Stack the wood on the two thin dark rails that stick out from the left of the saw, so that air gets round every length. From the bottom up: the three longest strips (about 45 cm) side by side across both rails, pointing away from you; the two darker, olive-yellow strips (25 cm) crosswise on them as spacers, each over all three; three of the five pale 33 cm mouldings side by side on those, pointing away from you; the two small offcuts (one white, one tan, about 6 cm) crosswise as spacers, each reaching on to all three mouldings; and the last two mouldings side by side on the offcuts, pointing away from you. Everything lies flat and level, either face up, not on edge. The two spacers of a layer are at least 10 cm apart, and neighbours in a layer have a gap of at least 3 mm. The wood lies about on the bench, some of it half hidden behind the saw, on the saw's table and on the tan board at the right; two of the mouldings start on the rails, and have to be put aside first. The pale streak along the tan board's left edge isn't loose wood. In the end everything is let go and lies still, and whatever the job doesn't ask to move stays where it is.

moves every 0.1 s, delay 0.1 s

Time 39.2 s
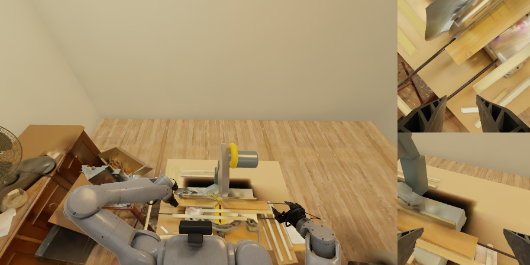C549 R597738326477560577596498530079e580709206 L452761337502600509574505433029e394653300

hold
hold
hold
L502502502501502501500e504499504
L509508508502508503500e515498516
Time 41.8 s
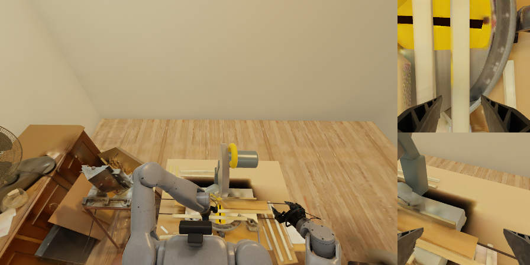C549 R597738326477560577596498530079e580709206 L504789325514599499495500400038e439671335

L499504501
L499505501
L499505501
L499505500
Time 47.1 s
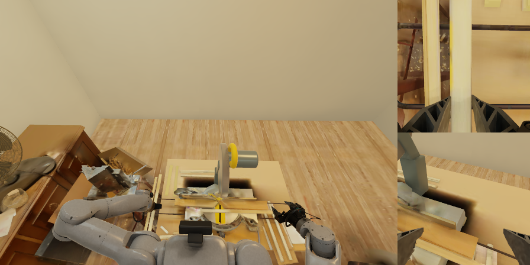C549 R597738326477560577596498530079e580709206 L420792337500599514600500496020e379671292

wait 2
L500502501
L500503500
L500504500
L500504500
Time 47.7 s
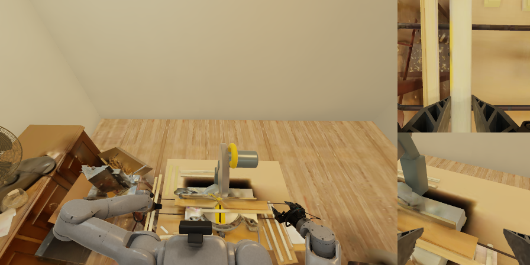C549 R597738326477560577596498530079e580709206 L420793337500599515600500496020e379672292

L500504500
L500504500
L500504501
L500504500
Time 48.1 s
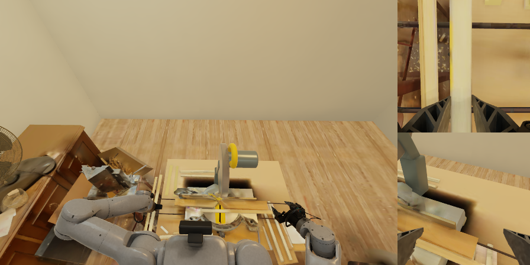C549 R597738326477560577596498530079e580709206 L420794337500599515600500496020e379673293

L500504500
L501504500
L501503501
L500502500
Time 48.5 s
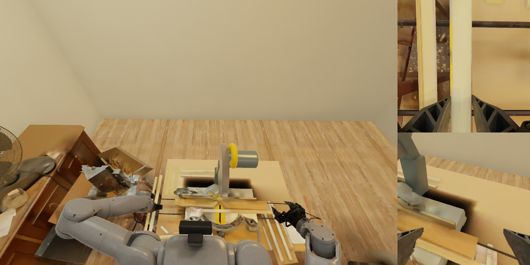C549 R597738326477560577596498530079e580709206 L420796337500599514600500496020e379673294

hold
hold
hold
L500500500500500499514
L500500500500500499509
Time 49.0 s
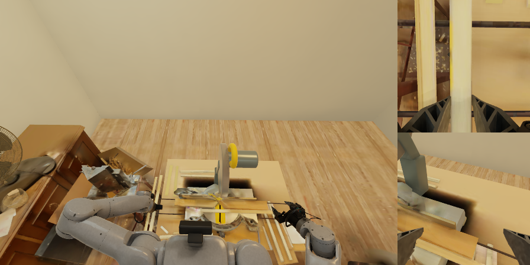C549 R597738326477560577596498530079e580709206 L420796337501599515600500496020e379674294

L500500500500500500507
hold
hold
hold
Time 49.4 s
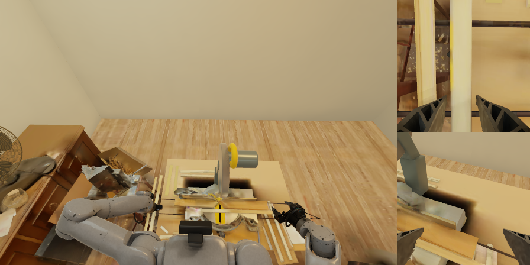C549 R597738326477560577596498530079e580709206 L420796337501599515600500496029e379673293

L501489500500502501500
L502478500499503501500
L506480501500510503500
L508487502501516505500
L511492499500518506500
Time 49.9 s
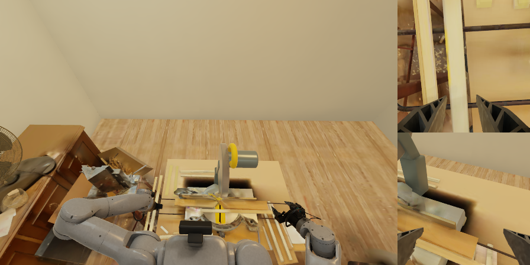C549 R597738326477560577596498530079e580709206 L421790337499599514599503486029e381669293

L512493499499518506500
L511493498498519506500
L511492498498519506500
L511492498499518506500
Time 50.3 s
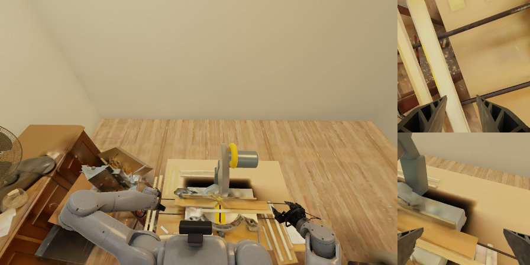C549 R597738326477560577596498530079e580709206 L425787337494599514591511461029e386665299

L512493499499518506500
L512493498498518506500
L511493498497518506500
L510493498497518506500
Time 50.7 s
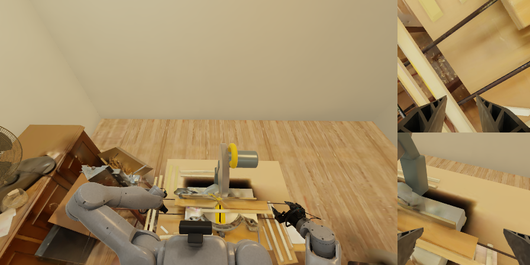C549 R597738326477560577596498530079e580709206 L430784337489598513577517439029e392661305

L510492499497519506500
L511492498497518506500
L511493498498518507500
L510493498497518507500
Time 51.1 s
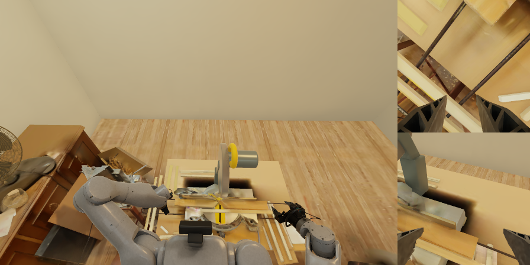C549 R597738326477560577596498530079e580709206 L434781337484598513557520421029e399657310

L510493497496518506500e532483510
L510493499496518506500e537480509
L507492500497518508500
L508492500497517508500
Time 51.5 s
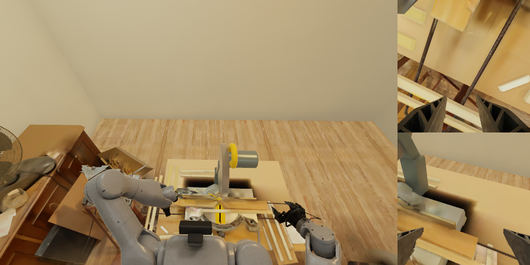C549 R597738326477560577596498530079e580709206 L438778336479597512533519407029e411651314

L509492499496517507500e536484503
L509492498496517507500e542482500
L507491501496518508500
L508492500496517508500
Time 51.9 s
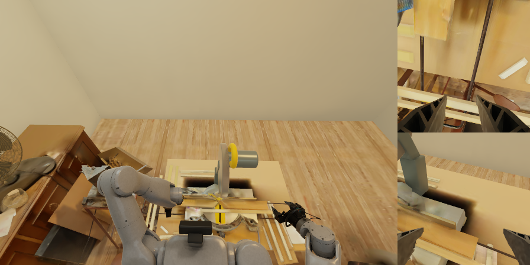C549 R597738326477560577596498530079e580709206 L442775335472595511507514401029e424645316

L508492499496516508500e539488495
L509493498495517508500e543487492
L507492500495517508500
L504495501497510505500
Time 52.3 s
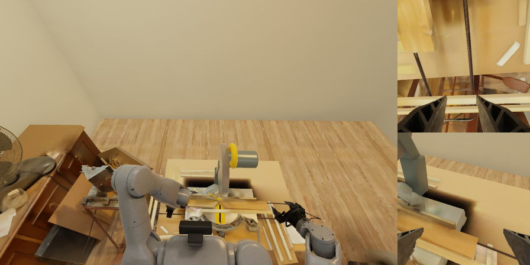C549 R597738326477560577596498530079e580709206 L445773334465593511482505402029e437642315

L502498502e509497497
hold
hold
L510504502501500497500e499502503
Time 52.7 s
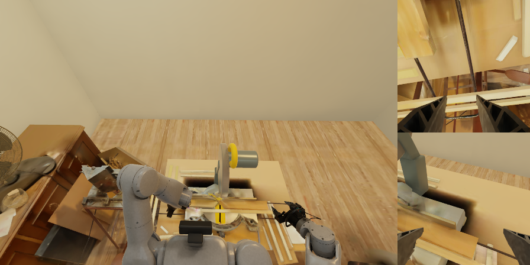C549 R597738326477560577596498530079e580709206 L446772334463592512476503403029e442641315

L538516503501501489500e502512513
L575529501500503480500e505526525
L604535497499502473500e507539534
L621532490498498468500e508549536
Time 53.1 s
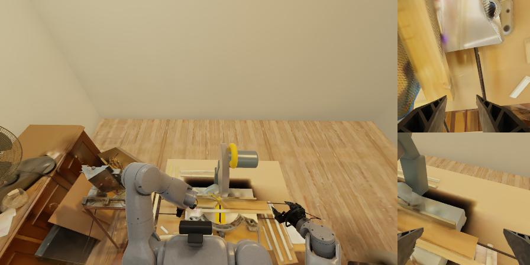C549 R597738326477560577596498530079e580709206 L468780337483597515476511404029e443648321

L622522486497493468500e508553533
L609511485496489471500e507552527
L584503488495489477500e505543519
L550500492496492486500e503527510
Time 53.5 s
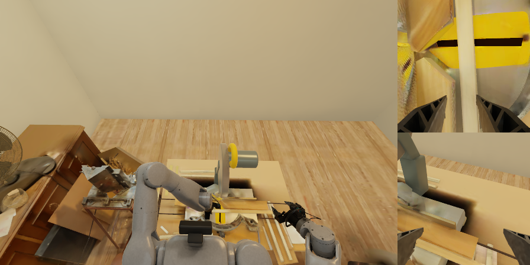C549 R597738326477560577596498530079e580709206 L513787335524596515493517402029e445666333

L520500497498496494500e501512504
L504500498
hold
hold
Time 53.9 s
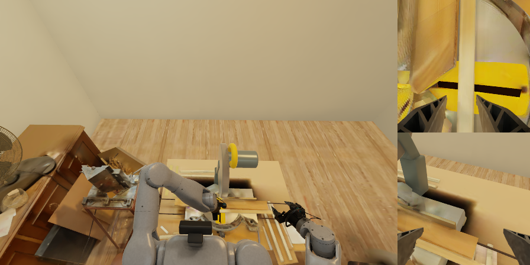C549 R597738326477560577596498530079e580709206 L522787334532594515500515401029e446672335

hold
L500501500
L500503500
L500505500
L500505500
L500505500
L499505501500501501500
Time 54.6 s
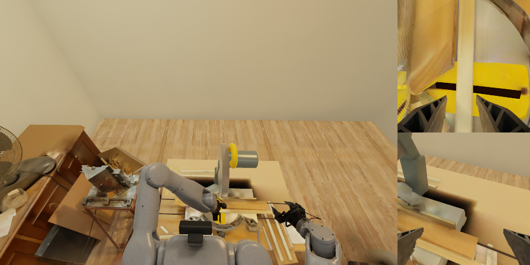C549 R597738326477560577596498530079e580709206 L522788334532594514500515401029e446673335

L499505501
L499505500
L499505500
L499505501
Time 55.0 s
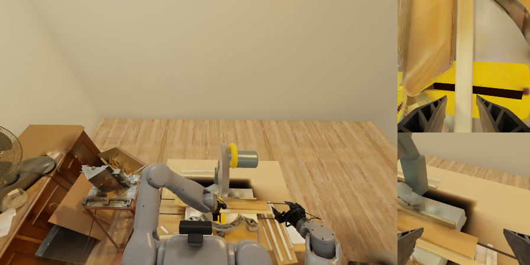C549 R597738326477560577596498530079e580709206 L522789334531594514499515401029e447674336

L499505501
L499505500
L499505500
L500505500
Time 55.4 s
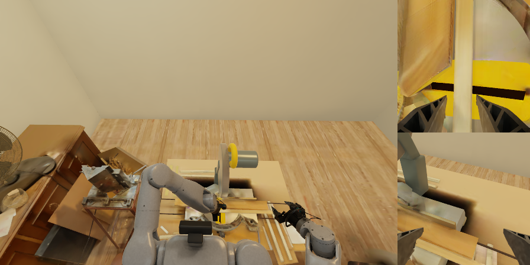C549 R597738326477560577596498530079e580709206 L522791334531594514499515401029e447675336

L500505501
L499505501
L499503500
L499502500
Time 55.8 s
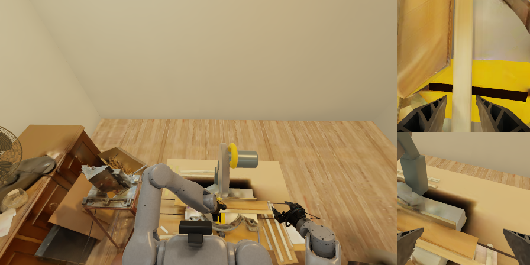C549 R597738326477560577596498530079e580709206 L522792334531594514499515401029e448676336

hold
hold
L500501500500501500471
L500501500500501500471
L499501500500500500482
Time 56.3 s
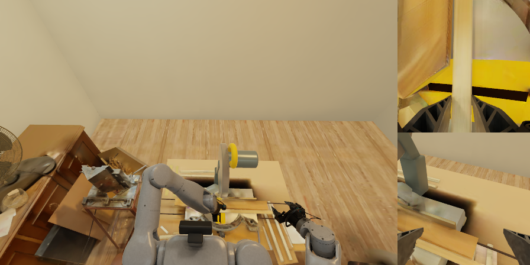C549 R597738326477560577596498530079e580709206 L522793334531594514499515401019e448676336

L499501501500500500482
L499501500500500500482
L499484494501501501490
L498467488501502501490
L501473493
L501490500
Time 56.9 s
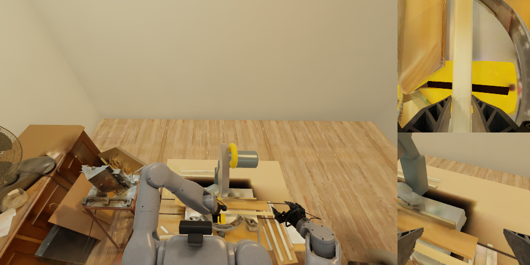C549 R597738326477560577596498530079e580709206 L522786331531594514497516401019e446672335

hold
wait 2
L498487500501501500490
L497476500502502500490
L492476502507507500490
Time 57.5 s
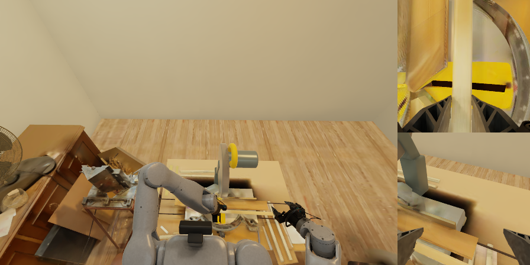C549 R597738326477560577596498530079e580709206 L522782331531594515496517401019e445668334

L487483503512512500490
L482486504513514501490
L480486505513514502490
L479485507512514502490
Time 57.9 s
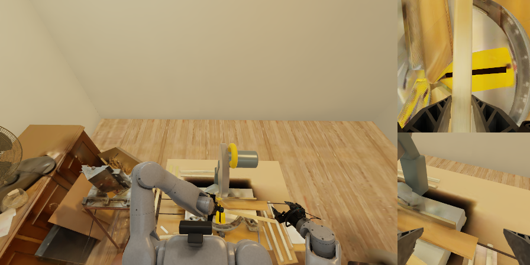C549 R597738326477560577596498530079e580709206 L517774332533591524479532408019e441660330

L478484508512514503490
L477483510512513503490
L477482510511514504490
L475481512510515505490
